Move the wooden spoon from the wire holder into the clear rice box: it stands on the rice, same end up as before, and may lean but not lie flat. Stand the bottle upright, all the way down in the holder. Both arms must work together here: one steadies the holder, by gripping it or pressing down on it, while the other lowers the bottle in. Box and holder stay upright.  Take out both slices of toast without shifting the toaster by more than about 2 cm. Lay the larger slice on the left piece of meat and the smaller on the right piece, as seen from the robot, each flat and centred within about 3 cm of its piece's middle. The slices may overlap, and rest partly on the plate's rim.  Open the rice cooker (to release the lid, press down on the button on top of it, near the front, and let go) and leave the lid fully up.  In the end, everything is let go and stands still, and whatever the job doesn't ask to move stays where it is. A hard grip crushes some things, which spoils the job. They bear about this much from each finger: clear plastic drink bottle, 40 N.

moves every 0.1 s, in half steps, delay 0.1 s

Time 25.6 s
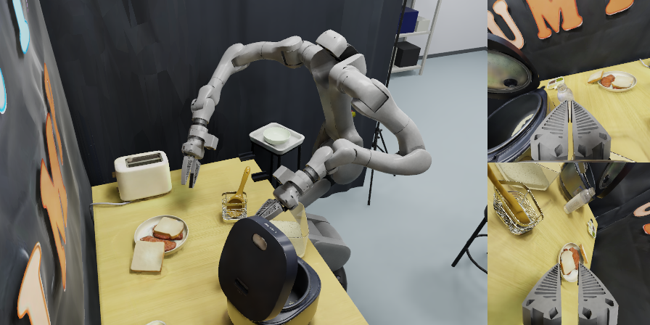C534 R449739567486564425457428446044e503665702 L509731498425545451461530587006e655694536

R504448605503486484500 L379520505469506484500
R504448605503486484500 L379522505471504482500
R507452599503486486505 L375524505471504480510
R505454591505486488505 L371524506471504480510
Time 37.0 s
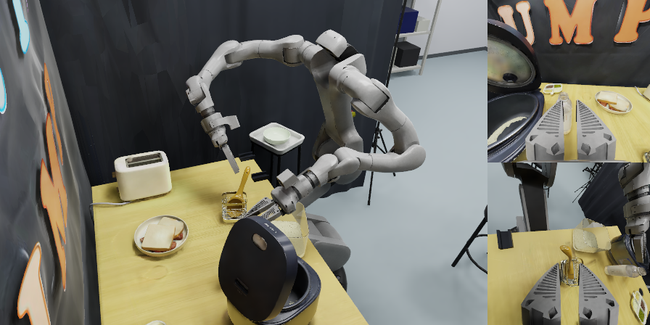C534 R498733579543581460502455411048e493659688 L508725494418534455452502588032e661696550

L498500504
hold
hold
hold
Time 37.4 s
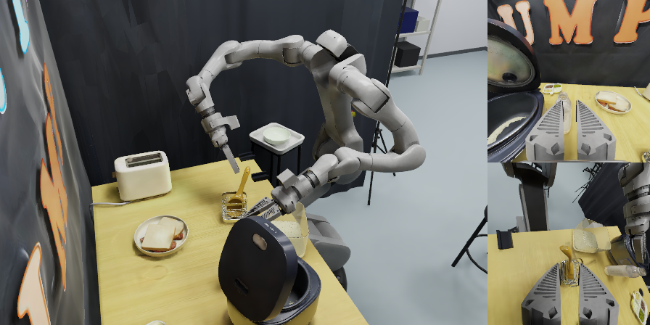C534 R498733579543581460502455411048e493659687 L508725494417534455453501588032e661696550

hold
hold
R511514493
R521526484500498502500
R532546478
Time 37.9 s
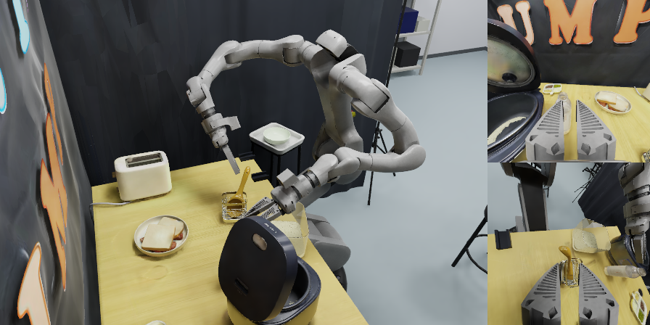C534 R499734578543581460502454411048e493659687 L507725494417534455453501588032e661696550

R538556473
R532550478
R525538486
R512522495
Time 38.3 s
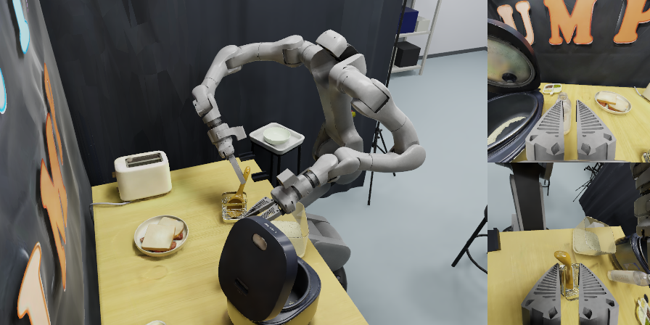C534 R504743573543581460503454411048e493663684 L507725494417534455453501588032e661696550

R506512500
R502506500500500500460
R502506500500500500460
R502506500502500500473
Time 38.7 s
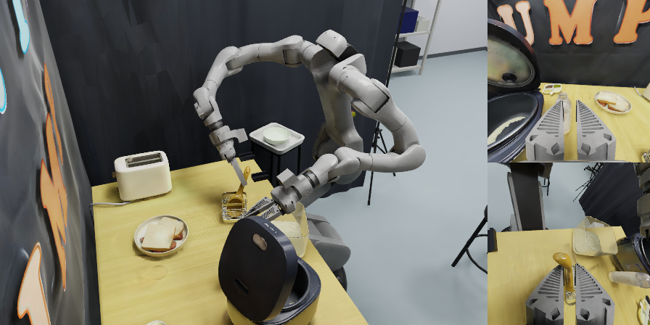C534 R506744572543581460503454411021e494664684 L507725494417534455453501588032e661696550

R500506502502500500488
R500504502500500500488
R500504502500500500488
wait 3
R500486500
R498470498
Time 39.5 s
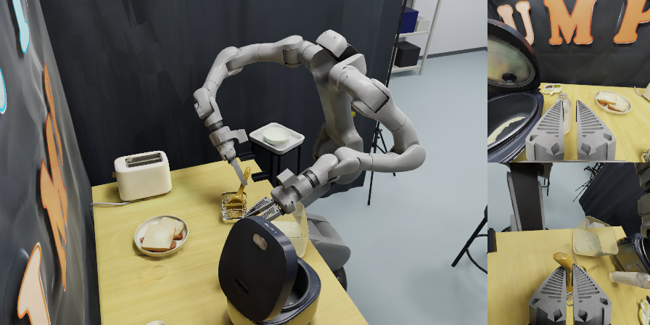C534 R506745572543581460503455411013e494664684 L507725494417534455453501588032e661696550

R496440494
R495418492
R493402491
R492396493
